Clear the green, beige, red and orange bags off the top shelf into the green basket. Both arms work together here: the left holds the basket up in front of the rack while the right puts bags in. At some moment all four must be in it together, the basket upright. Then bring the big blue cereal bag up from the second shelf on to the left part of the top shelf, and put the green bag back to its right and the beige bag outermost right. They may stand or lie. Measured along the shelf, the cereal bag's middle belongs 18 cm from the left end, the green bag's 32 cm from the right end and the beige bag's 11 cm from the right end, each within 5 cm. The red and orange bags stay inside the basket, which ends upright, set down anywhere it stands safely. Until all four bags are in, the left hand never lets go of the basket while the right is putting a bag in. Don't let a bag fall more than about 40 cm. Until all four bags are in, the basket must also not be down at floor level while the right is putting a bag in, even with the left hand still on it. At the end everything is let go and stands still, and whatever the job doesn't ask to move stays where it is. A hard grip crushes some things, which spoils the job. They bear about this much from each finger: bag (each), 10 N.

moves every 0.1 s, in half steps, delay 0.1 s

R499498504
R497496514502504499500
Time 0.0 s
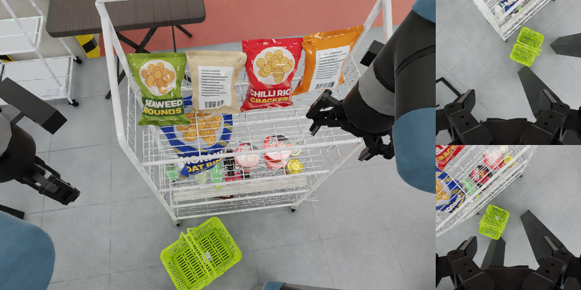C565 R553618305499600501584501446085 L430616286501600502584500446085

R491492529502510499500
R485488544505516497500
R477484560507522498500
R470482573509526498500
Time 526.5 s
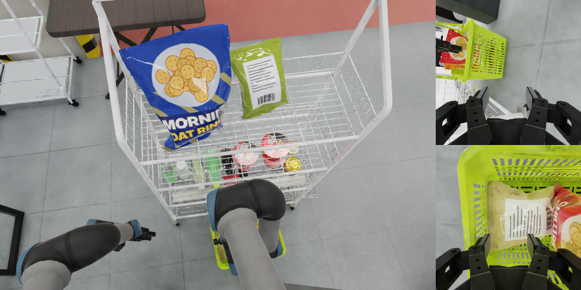C565 R511867289500600500598500522050 L418867294585553493447582477051

R484518496500502500500
R481518493
R475522492
R473514493
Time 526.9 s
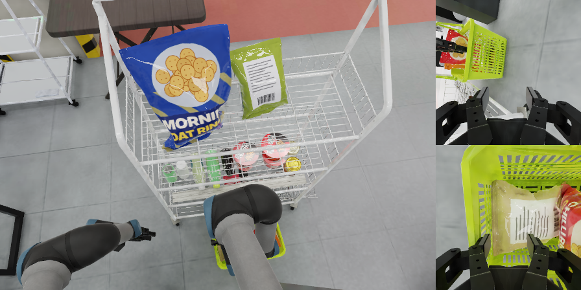C565 R508870288500600500598500521050 L418867294585553493447582477051

R470508495
R467502494
R474500498
R474498498
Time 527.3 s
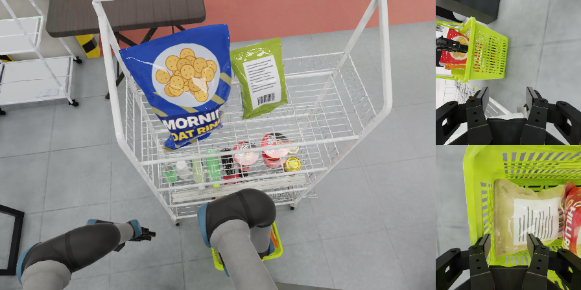C565 R503872287500600499598500521050 L418867294585553493447582477051

R471498499
R464498497
R471498501
R471498501
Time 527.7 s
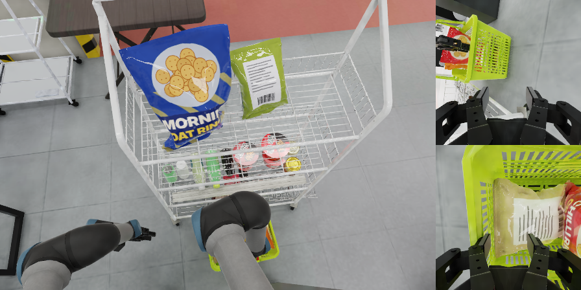C565 R499872286501600499598500521050 L418867294585553493447582477051

R468498503
R463498501
R470496503
R471496501
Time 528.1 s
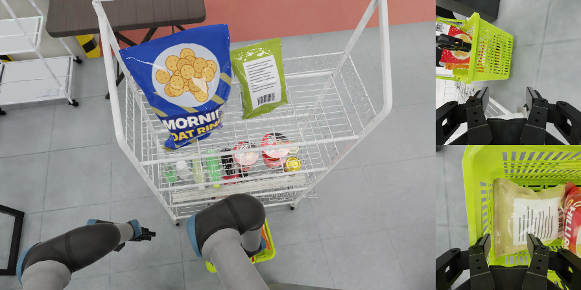C565 R494872285501600499598499521050 L418867294585553493447582477051

R469496501
R463498499
R471498501
R468498503
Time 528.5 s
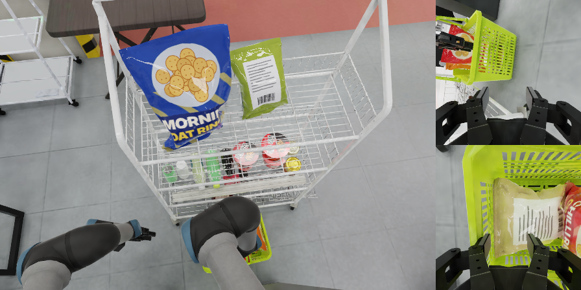C565 R489872284501600499598499521050 L418867294585553493447582477051

R467496502
R461496501
R471496501
R471492501
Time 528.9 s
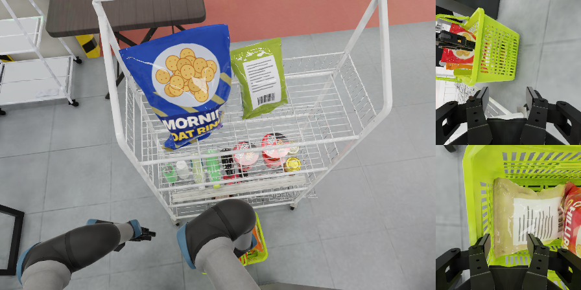C565 R484872283501600499598499521050 L418867294585553493447582477051

R469488501
R472488503
R488482505
R502474507
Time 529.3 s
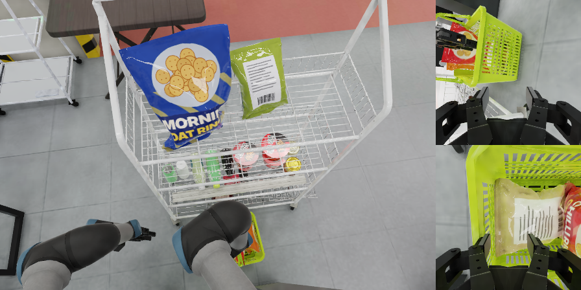C565 R481871282501600499598499521050 L418867294585553493447582477051

R509466506
R506476508
R504480507
R506480508
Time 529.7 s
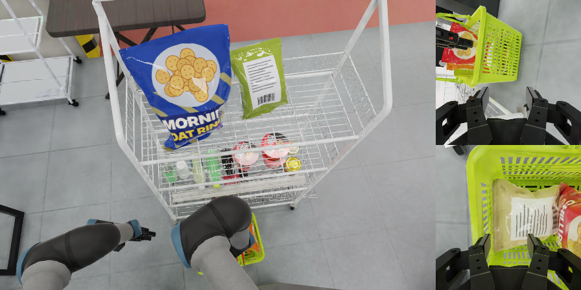C565 R482866283501600499598499521050 L418867294585553493447582477051

R504470507504502501500
R502466507
R499466506506500501500
R499466504
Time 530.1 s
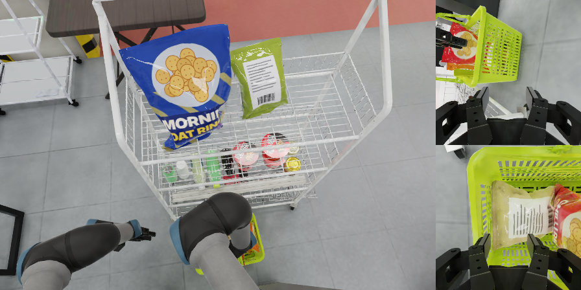C565 R483862283500600501598499520050 L418867294585553493447582477051

R499466506505500503500
R499464504505500503500
R501464504508500502500
R501464504506500501500
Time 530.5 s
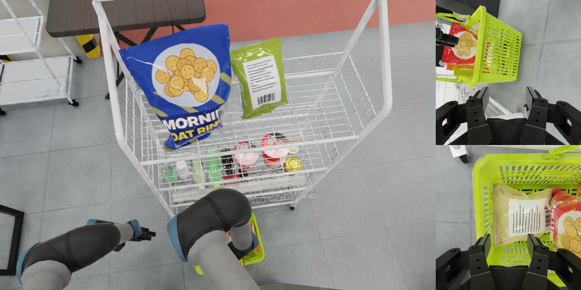C565 R484856283499600504598500521050 L418867294585553493447582477051

R499468504
R501468504504500501500
R505468505506500501500
R507466506508500502500
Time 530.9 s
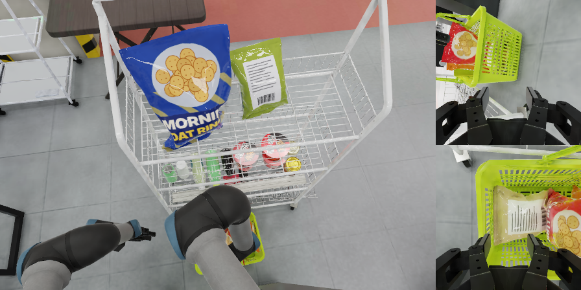C565 R484851283499600507598500521050 L418867294585553493447582477051

R505466503506500501500
R507466506506500501500
R513470505
R521474507504500501500
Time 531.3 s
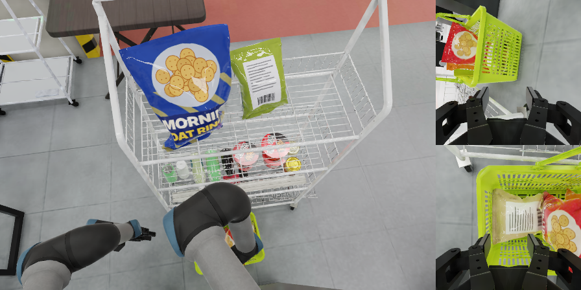C565 R486845283498599510598500521050 L418867294585553493447582477051

R525478506504500501500
R525478508
R523482508504500501500
R523482506
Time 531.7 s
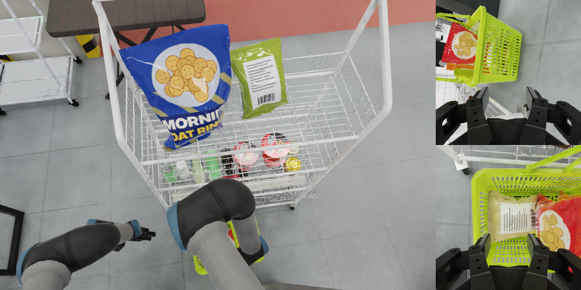C565 R491842283498599512598500521050 L418867294585553493447582477051

R525482506504500501500
R528480505504502501500
R528480505506502501500
R526484502
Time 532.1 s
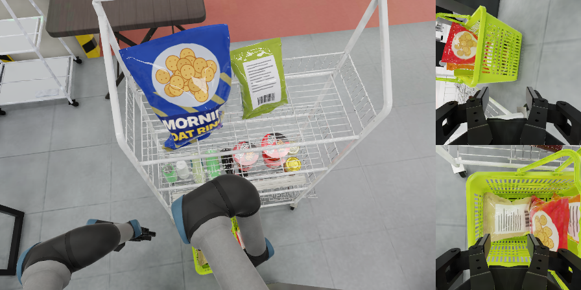C565 R495839284497599515598500520050 L418867294585553493447582477051

R526484502
R528484503502500500500
R520486501
R510492502
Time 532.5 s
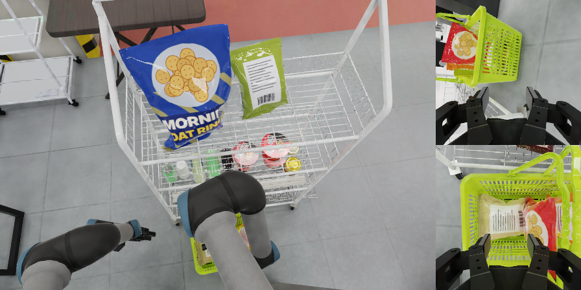C565 R500836284497599516598500520050 L418867294585553493447582477051

hold
hold
hold
R504498501499500498460
R508498502497500495460
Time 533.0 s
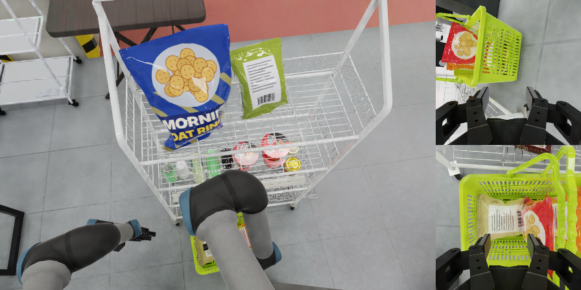C565 R500836284497599517598500520049 L418867294585553493447582477051

R516496504497500489460
R519494505496500484467
R521492505494500482481
R519492505492500484493
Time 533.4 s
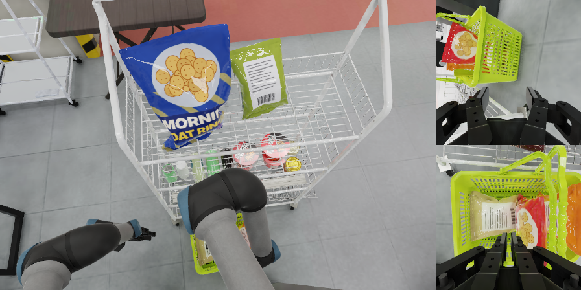C565 R503835285504599514598493520004 L418867294585553493447582477051

R521492505494500484500
R524494504496500484500
R528496505499500487500
R528498505501500488499
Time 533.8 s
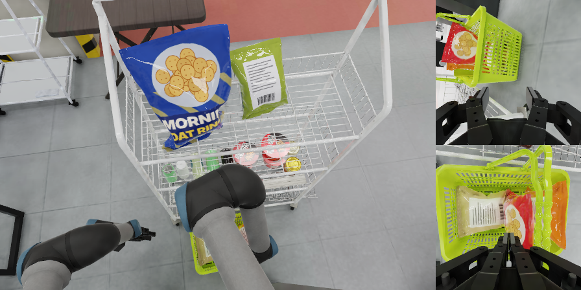C565 R508834285514598510597484520001 L418867294585553493447582477051

R530498505503500488499
R532500504503500488499
R534500504502500492499
R534502502
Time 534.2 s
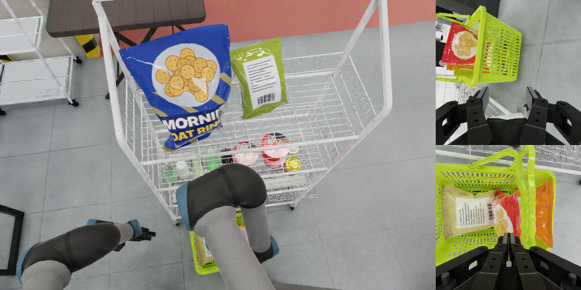C565 R513834287521597512595477520001 L418867294585553493447582477051

R525502500
R525502500
R529502501
R527502500
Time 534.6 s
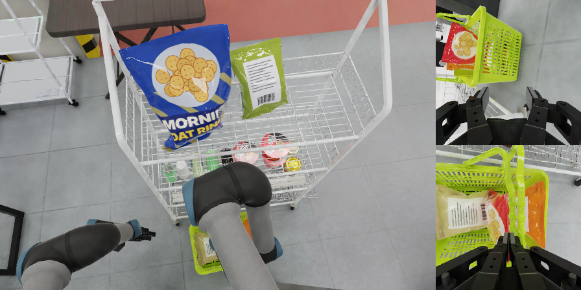C565 R518834288522597512595476520001 L418867294585553493447582477051

R527502500
R529502499
R527502498
R525504498
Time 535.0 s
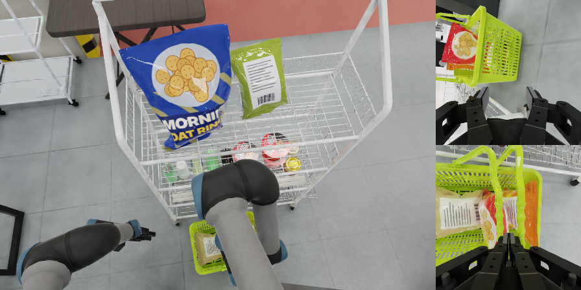C565 R523834288522597512595476520001 L418867294585553493447582477051

R527506500
R525506498
R523510499501500496499
R523516499
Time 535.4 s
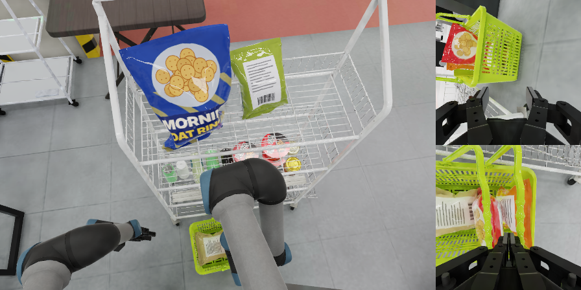C565 R527835289522597512595476520001 L418867294585553493447582477051

R522520501501500496499
R522520501499500496499
R522522503
R522520501501500496499
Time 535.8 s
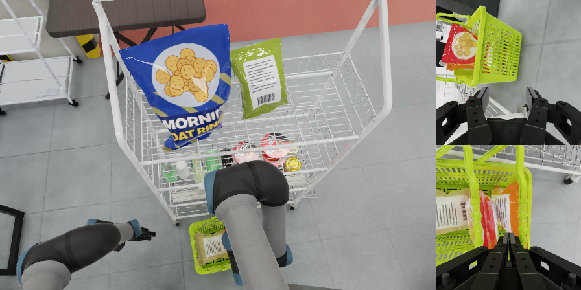C565 R531838289525596512594473520001 L418867294585553493447582477051

R522520501501500496499
R524520502501500494499
R524520504
R524522504501500494499
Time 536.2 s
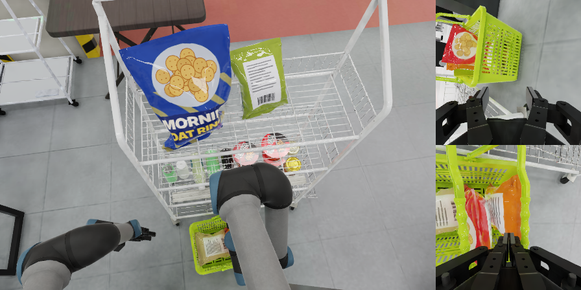C565 R535841290527595513594471520001 L418867294585553493447582477051

R524522504501500494499
R524520502501500494499
R522520501501502496499
R522522503501500496499
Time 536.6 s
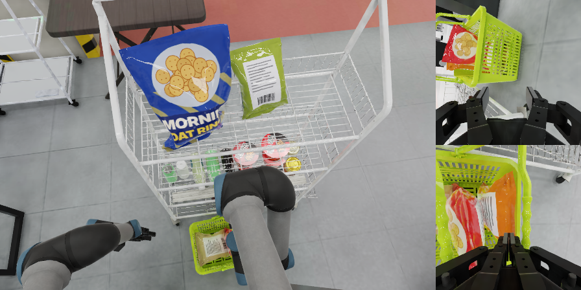C565 R539844290530594513593468520001 L418867294585553493447582477051

R522522503
R522522501
R520524501
R518524502
